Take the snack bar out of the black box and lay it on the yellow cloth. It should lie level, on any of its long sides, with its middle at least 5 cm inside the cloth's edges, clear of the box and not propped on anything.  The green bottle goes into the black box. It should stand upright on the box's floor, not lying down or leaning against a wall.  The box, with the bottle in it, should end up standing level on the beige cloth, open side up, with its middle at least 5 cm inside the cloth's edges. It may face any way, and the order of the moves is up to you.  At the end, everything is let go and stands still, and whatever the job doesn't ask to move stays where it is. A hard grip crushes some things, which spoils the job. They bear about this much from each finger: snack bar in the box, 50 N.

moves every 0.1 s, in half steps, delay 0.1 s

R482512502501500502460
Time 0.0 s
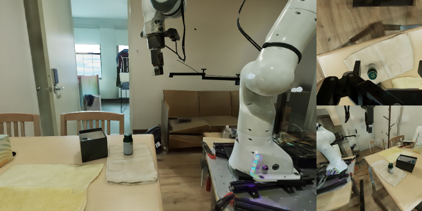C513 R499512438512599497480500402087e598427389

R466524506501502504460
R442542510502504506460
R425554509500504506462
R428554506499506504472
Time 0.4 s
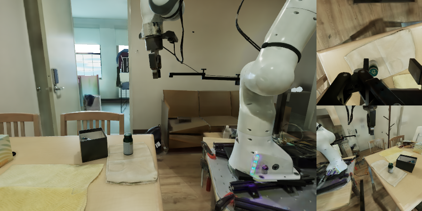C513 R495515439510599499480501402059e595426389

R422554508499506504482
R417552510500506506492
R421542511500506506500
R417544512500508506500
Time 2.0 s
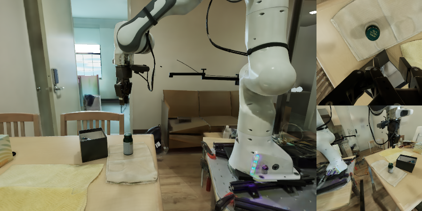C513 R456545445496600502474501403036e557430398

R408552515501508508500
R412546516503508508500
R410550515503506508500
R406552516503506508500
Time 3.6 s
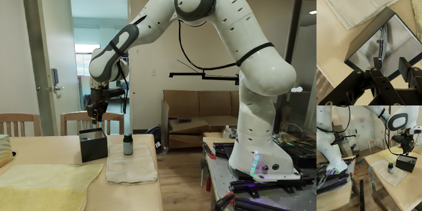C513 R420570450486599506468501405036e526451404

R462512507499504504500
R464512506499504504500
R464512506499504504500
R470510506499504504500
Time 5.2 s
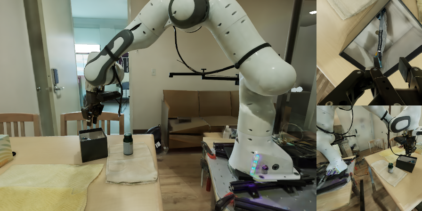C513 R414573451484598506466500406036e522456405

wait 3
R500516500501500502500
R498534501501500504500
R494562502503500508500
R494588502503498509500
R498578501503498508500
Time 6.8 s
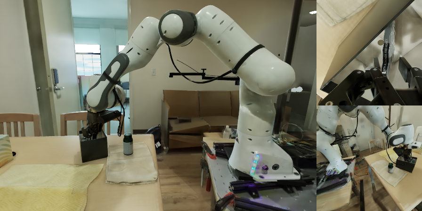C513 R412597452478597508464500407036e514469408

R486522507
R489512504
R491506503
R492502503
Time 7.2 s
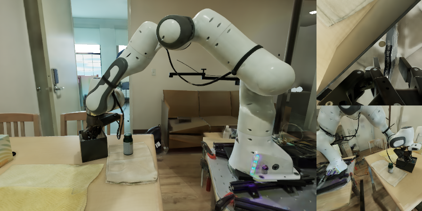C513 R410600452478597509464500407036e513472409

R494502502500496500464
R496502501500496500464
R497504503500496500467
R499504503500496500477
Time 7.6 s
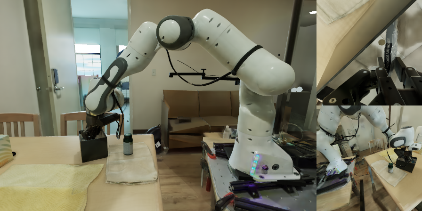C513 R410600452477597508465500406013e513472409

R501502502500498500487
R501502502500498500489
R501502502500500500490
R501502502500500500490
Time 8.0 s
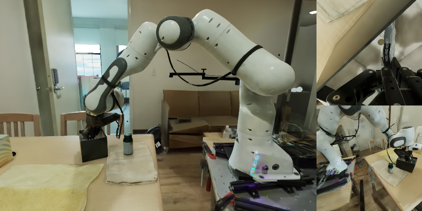C513 R409600453477597508466500406010e513472409

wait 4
R502494499
R502484499
R502462499
R502442499
R502410499
R507386495
R514366493
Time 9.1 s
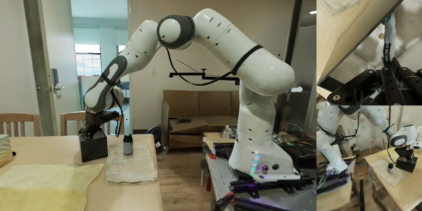C513 R407594454475596508466499406009e514469409

R520358491
R526372489500500494491
R532390489501500491491
R536426487501500491491
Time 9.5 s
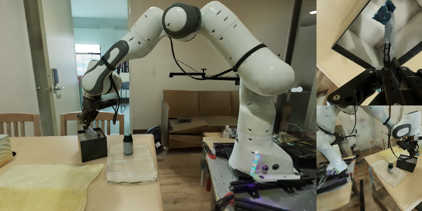C513 R405578454474596507466498406009e518463408

R538456489503500490491
R538478489504500492491
R537486489504500492491
R535486490504500492491
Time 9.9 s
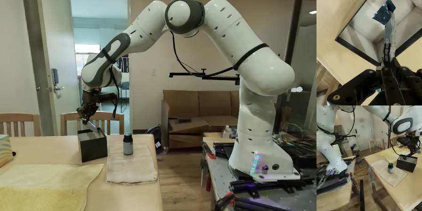C513 R405573454474596506466497406009e520460408

R531482491504500492491
R528482490504500494491
R523484492
R517492494
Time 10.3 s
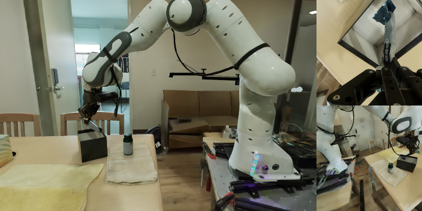C513 R408572453476597508468500405009e521458407

R509498497
R503504501
R497506503
R494504502
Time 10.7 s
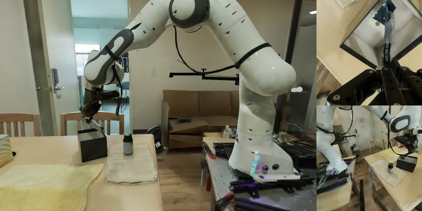C513 R410570452478597508466500406009e522456406

R492504503
R492502503
R492502503
R492502503
R492502503
R492502503
R491502480499502496491
R489502457499506490491
R488504428498508484491
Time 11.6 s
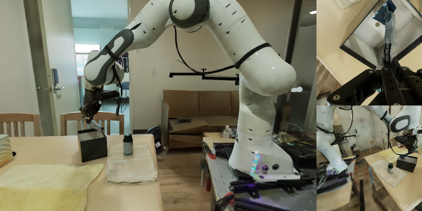C513 R411571451479598508465500406009e522456404

R486502412498510482491
R485502416498508484491
R486506418500510481491
R487508422500510481491
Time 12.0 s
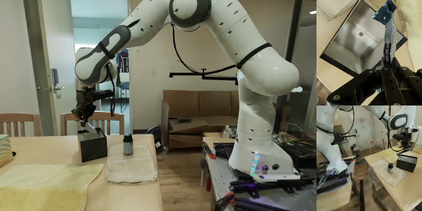C513 R409571436489599507462502408009e520457399

R488510428500510481491
R487518426500510481491
R486526424500510481491
R486530429498508482491
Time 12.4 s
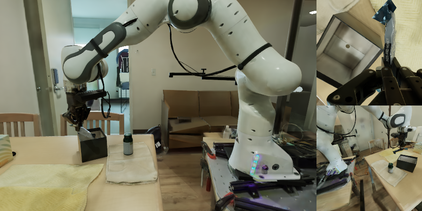C513 R409572425498600507458505410009e518459395

R484542431498508484491
R483552432498508484491
R483554438497506484491
R482568443497506486491
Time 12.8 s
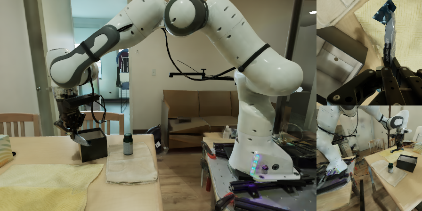C513 R409578413508599506454509412009e513466391

R483578445496506489491
R483578451495506491491
R485586457493504492491
R486586465494504494491
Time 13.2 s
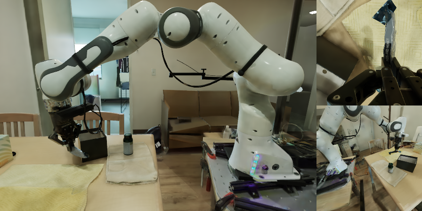C513 R409587407513599506453512413009e509473389

R485582469492502496491
R485560476493502498491
R484550478494502500491
R483544481492502501491
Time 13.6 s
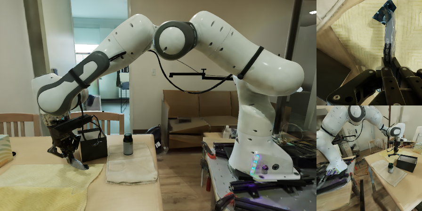C513 R409598405516598507453514413009e506481389

R483540481492502501491
R485540482492502503491
R485536482492502503491
R485530482491502503491
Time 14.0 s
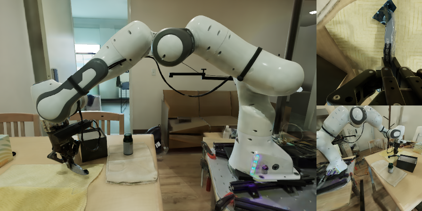C513 R409604405517598507453515413009e505486389

R483526483491502503491
R483526483491502505491
R483526483491504505491
R484528484491504505491
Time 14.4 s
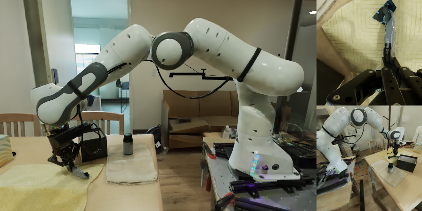C513 R409607404518598507453515413009e504488389

R484522484491502505491
R481518483491502505491
R481512483491502505491
R481510483491502505491
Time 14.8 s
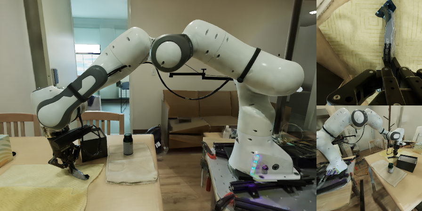C513 R409609404518598507453515413009e504489389

R484508484491502505491
R484508484491502505491
R487508488491502505491
R489508493493502505491
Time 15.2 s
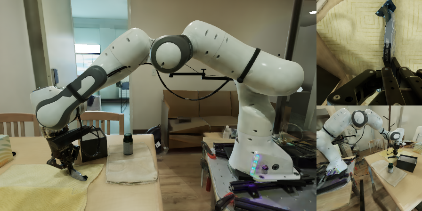C513 R408609403517598506452513413009e504490389

R494506496
R497506499
R499506498
hold
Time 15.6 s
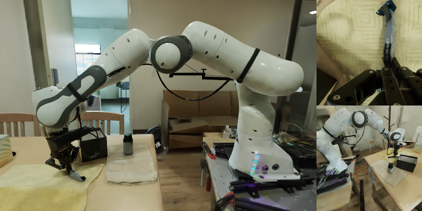C513 R407609403516599503451510414009e504490390

hold
hold
hold
R502500499499498498523
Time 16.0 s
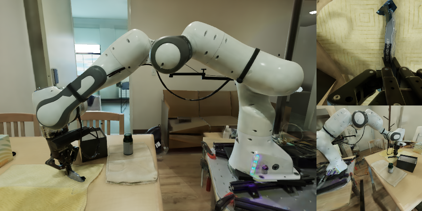C513 R406610402515599503451510413009e503491390

R502500499501500497523
R503484501501500497522
R501464502502500499513
R503426503
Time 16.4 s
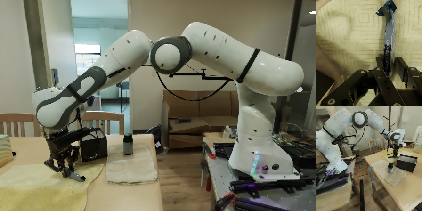C513 R406610402515599503452510413030e503491390

R508392504
R521362512501502497500
R541346520501504496500
R568350538501508496534
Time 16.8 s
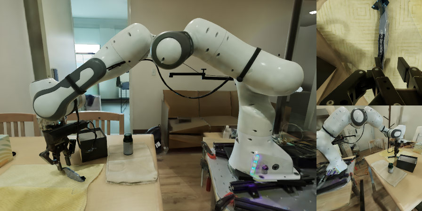C513 R402597402512599502451508413032e505484390

R592360550501510496534
R591400542500508494531
R600424543500510494522
R605442546499510496512
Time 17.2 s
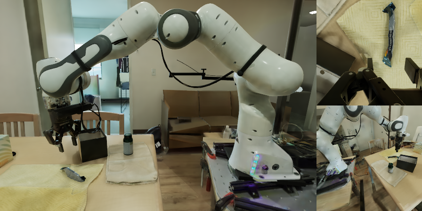C513 R408582409511599502447508415063e511470391

R599452546499510498500
R603458553500512500500
R608462555499514503500
R605466550499512503500
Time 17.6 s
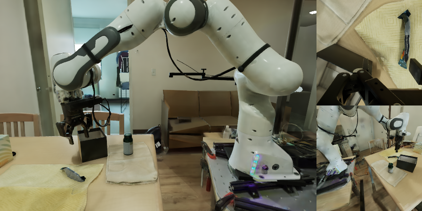C513 R416579416511599502443508418065e515462393

R609470551497512503500
R611472550498514505500
R605474546498512505500
R610474546498512505500
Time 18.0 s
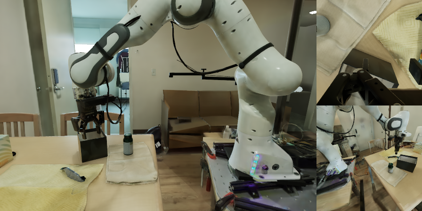C513 R426578425508600501438506422065e521455395

R610474546498512505500
R604476542497512503500
R606476543497512503500
R607476545498514505500
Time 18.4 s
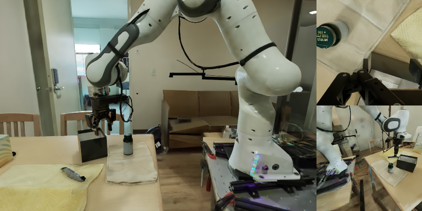C513 R436578434506600501433505426065e527449397

R601478541498512505500
R600478537498512505500
R591478530498510505500
R582478522497508503500
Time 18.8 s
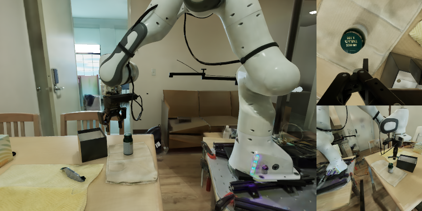C513 R447577443503600501428503431065e533444400

R576480516497506503500
R565480509497506503500
R559482505
R553482500
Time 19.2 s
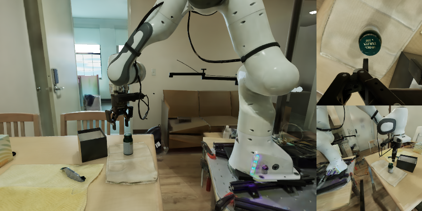C513 R452577447501600501426502433065e536442401

R551484499498504501500
R549484500
R547484501
R547484501496504501500
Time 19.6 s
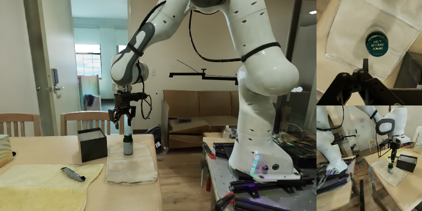C513 R455577449501600501425502434065e537441401

R544484497
R539484495
R535484490
R532484489
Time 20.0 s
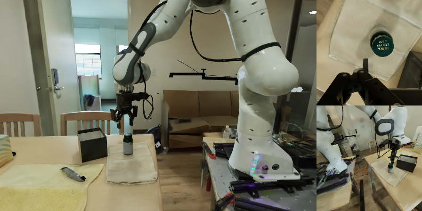C513 R457577451501600501424501435065e538440401

R531484487
R531484487
R528484488
R522488490
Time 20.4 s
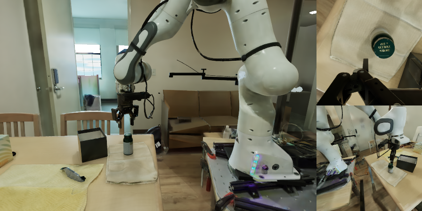C513 R459575450500600500424500435065e540439401

R513494493
R505498496
hold
R496504501
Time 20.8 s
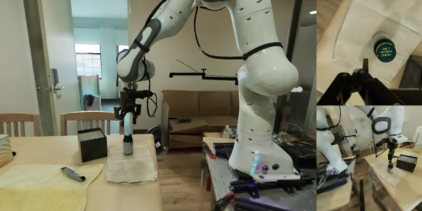C513 R461574449500600499424500436065e542438401

R496506501
R494506502
R494506502
R497504503
R497504503
R498504505
R497504503
R495504504
R495502504
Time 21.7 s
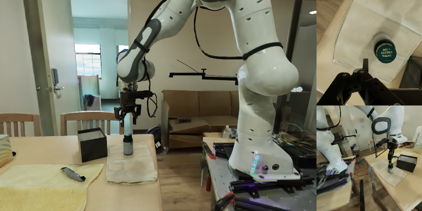C513 R461574449501600499424500435065e542438401

R493500505
R494500502
R496500501
hold
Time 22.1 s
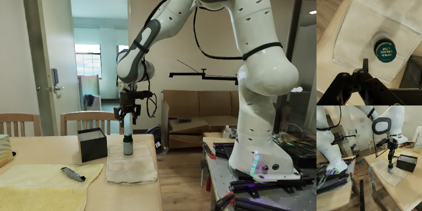C513 R461574449500600500424500435065e542438401

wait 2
R500514500
R497528499
R497550499
R496564499
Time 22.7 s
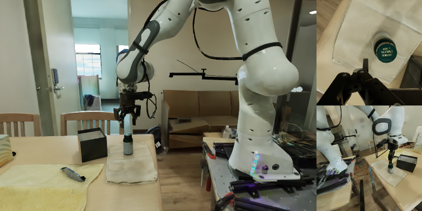C513 R461576449500600500423500436065e540439401

R495566498
R494562496
R492546496
R493534498
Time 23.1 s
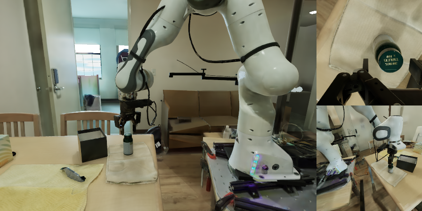C513 R461585449501600500423501436065e535443402

R493518498
R494508500
R496500499
R497498499
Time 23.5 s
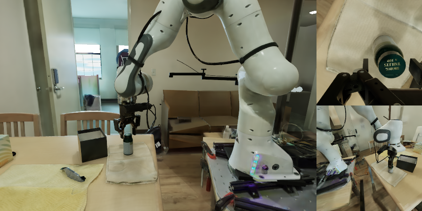C513 R460589449501600501423502436065e532445402

R497498497499498503460
R499500496499498503460
R499498498499498503460
R501498497498500501460
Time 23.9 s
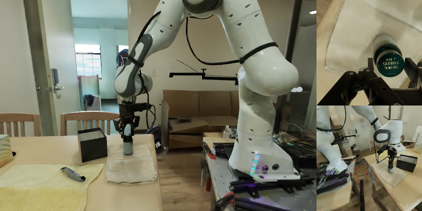C513 R459589449500600501424501435042e532445402

R504498499500500500460
R504498499500500500460
R503498497500500500460
R503498497500500500460
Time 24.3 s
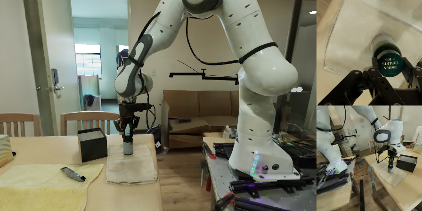C513 R459589449500600500424500435040e533445403

R503498497
R503498497
R503498497
R503498497
R503484497
R503470497
R503440497
R504412499
R499386498
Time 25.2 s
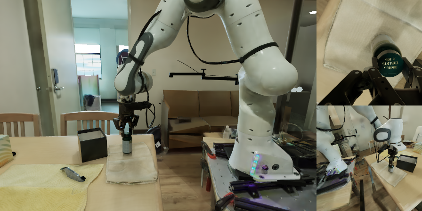C513 R458586449499600500424499435040e535443403

R496370501
R474370505501508496490
R453378510502510493490
R433406515502512493490
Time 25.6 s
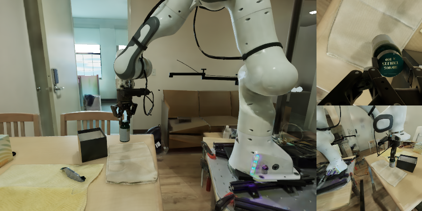C513 R455569449497600499424497435040e542438401

R420434520504514492490
R424462520503512490490
R418486525505512490490
R407500526505514490490
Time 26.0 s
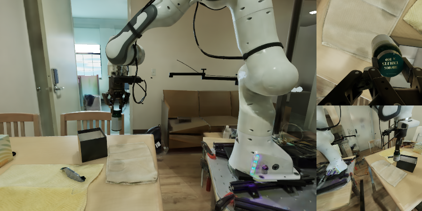C513 R445556450496600498421496438040e542438401

R409508525503514490490
R400510524503514490490
R395512522501514491490
R400510518501514491490
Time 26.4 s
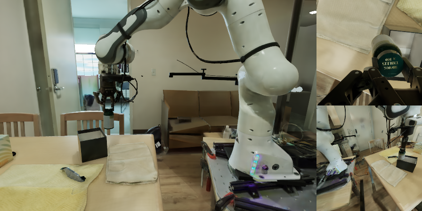C513 R434555453497600500419498442040e534443402

R402510517500514494490
R410510517500512494490
R421510515500512494490
R431510514500510494490
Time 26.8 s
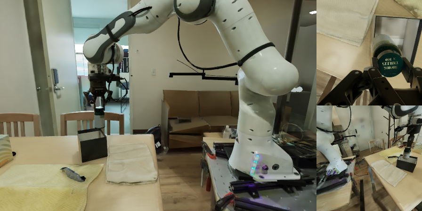C513 R421556454498600501416498445040e525452403

R443510512498510494490
R450508509498510494490
R458508506499508496490
R461506505501508496490
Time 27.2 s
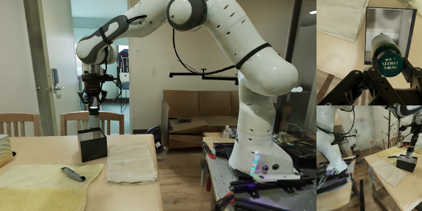C513 R416556456498600500415499447040e521457405

R465506504501508496490
R467506503498508494490
R467506503498508494490
R473506503499506496490
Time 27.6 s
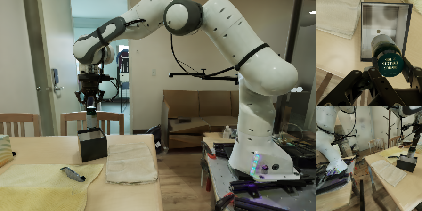C513 R412556456498600500414499448040e519460406

R477508502501506496490
R485508499501506496490
R489506498499506496490
R490506497498504494490
